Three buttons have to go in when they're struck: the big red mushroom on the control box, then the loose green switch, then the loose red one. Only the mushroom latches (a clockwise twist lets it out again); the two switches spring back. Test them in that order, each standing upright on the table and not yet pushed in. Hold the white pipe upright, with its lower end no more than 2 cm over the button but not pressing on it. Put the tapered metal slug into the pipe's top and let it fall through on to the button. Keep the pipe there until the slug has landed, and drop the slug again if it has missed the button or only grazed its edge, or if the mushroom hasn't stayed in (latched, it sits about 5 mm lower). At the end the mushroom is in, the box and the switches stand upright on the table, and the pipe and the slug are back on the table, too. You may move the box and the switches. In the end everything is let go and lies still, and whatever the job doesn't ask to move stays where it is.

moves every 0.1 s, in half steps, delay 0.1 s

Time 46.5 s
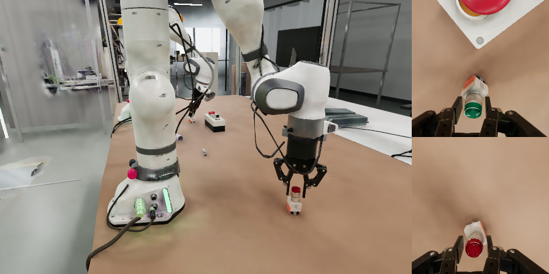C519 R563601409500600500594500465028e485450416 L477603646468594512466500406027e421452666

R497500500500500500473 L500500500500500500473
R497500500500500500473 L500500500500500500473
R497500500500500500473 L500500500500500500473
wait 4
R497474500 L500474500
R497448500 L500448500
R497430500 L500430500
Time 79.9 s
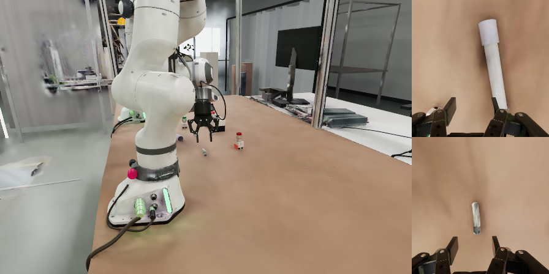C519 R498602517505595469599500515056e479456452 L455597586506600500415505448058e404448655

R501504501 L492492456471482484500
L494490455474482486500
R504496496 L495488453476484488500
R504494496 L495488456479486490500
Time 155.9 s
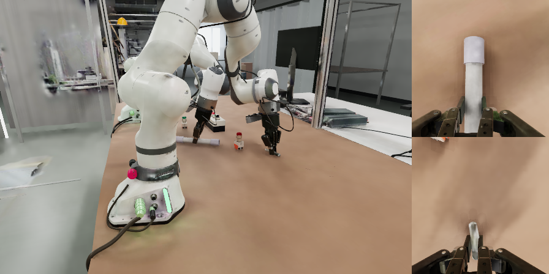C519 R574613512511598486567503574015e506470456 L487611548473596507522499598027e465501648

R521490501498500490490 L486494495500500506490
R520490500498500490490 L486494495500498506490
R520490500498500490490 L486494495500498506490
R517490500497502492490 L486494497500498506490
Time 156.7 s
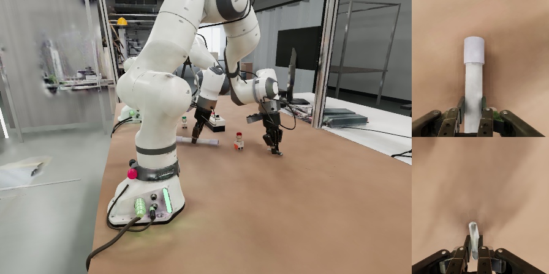C519 R576612513516598485567500574015e505470457 L485611547471595507521500598027e465501648

R500496497
R500496497
R500496497
hold
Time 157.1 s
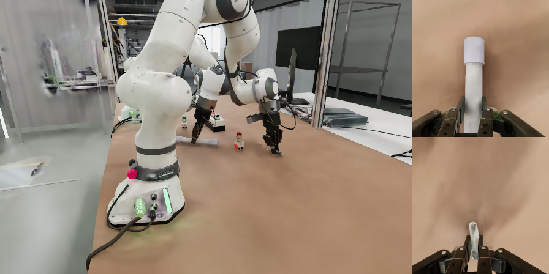C519 R576612512516598485567500574015e505470458 L485611547470595507522499598027e465501648

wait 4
R499496499500500500531 L501500501500500500532
R499498499500500500531 L501500501500500500532
R497498497500500503531 L501500501500500500532
R497500497500500503520 L501500501500500500525
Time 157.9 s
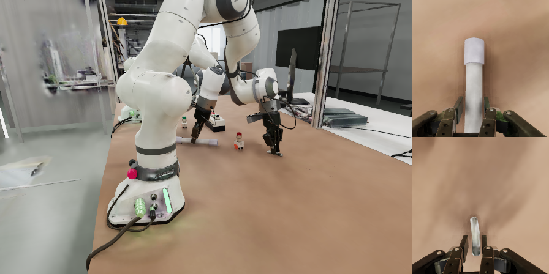C519 R577612513516598485567500574038e505470457 L485610547470595507522499598048e465501648

R496502496500500503507 L501502501500500500511
R496502496
R494502497
R494502497
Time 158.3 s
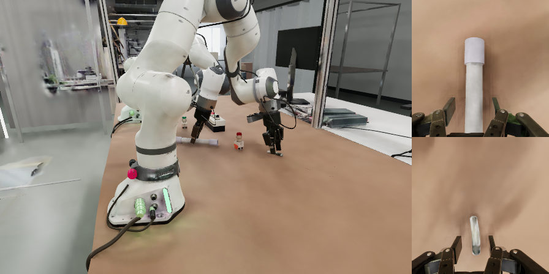C519 R577612512516598486567500574046e505470457 L485610547470595507522499598059e465501648

R493502499
R494502500
R494502500
R496502501
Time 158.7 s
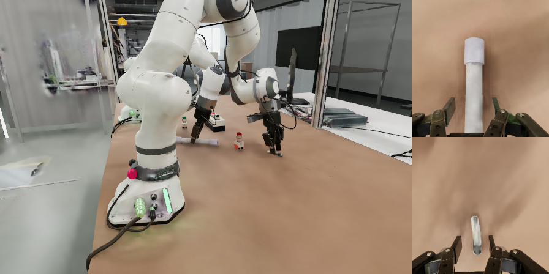C519 R577612512516598485568500574046e505470457 L485610547470595507522499598059e465501648

R497478500500498500507 L501478501
R497456500500500500507 L500456500
R497420500500500500519 L500420500500500500511
R497390500500500500512 L500390503500500500511
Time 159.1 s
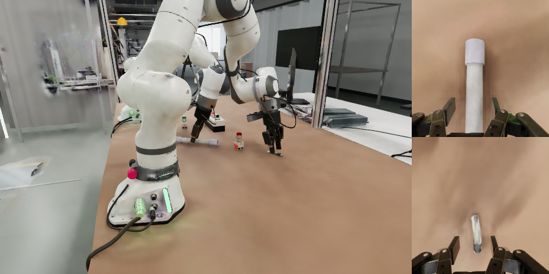C519 R577608512516597485567501574053e504468455 L485607547469595506521500598060e465500649

R497376500501500501528 L502374507500502497520
R496374499501500501517 L504370513503502494510
R494398497501500501516 L505388515504502493509
R493422499 L503410514504502493500
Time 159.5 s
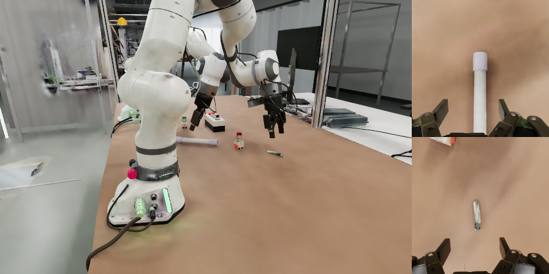C519 R577590512517597484567501574081e498462450 L485590546468594505521502598080e464495651

R494458500 L502444513504500493500
R496486501 L500470511503500494500
R496500501 L500486511
R496506501 L500492511
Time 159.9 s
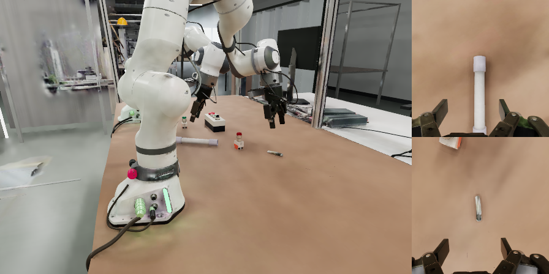C519 R577584512517597484567501574081e495459447 L485584546469595505522502598080e462491651

R497506503 L500494511
R497504506 L499494510
R500502506 L499494510
R501502504 L499494510
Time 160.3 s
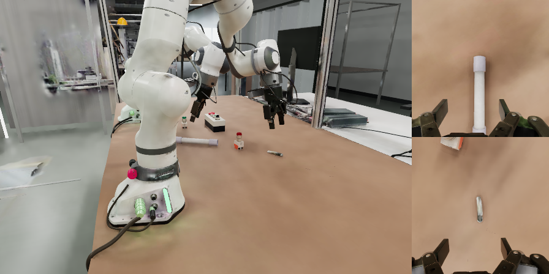C519 R576584512516597484567501574081e495459447 L485584546469595505522502598080e462490652

R501502504 L499494510
R503502503 L500498508
R503502503 L502500507
R503502503
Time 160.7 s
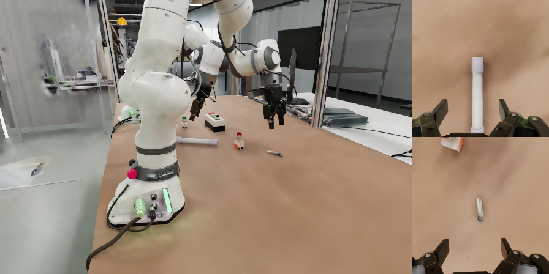C519 R576584512515598485567501574081e495459447 L485582548470595507522500598080e461489652

R503502503 L500504497
L500504494
L501504493
L500502492
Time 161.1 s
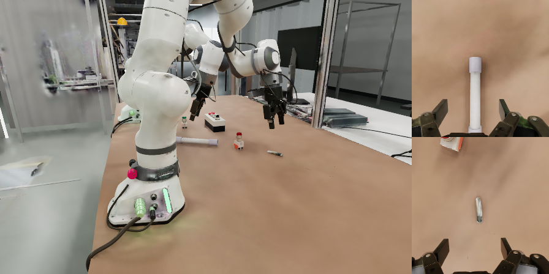C519 R576584512516598485567501574081e495459447 L485583549471595508522499598080e461488652

L500502492
L498502493
L500502494
L499502496
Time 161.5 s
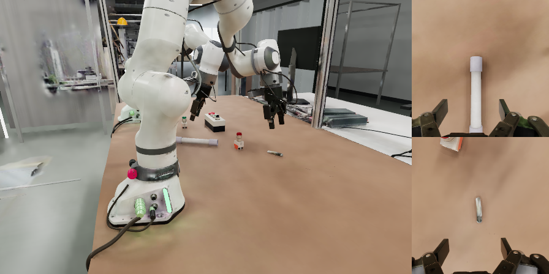C519 R576584512516598485567501574081e495459447 L485583548471595507522500598080e461488652

hold
hold
hold
hold
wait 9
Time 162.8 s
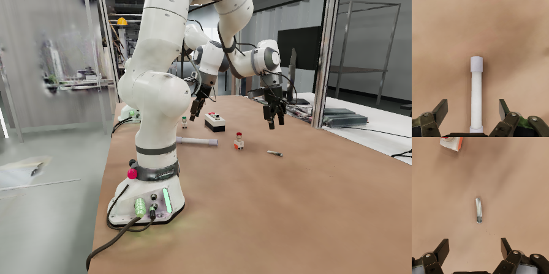C519 R576585512516598485567501574081e495459447 L485583548471595507522500598080e461488652

hold
hold
hold
hold
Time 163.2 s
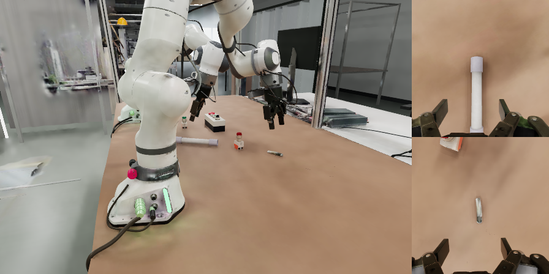C519 R576585512516598485567501574081e495459447 L485583548470595507522500598080e461488652

done
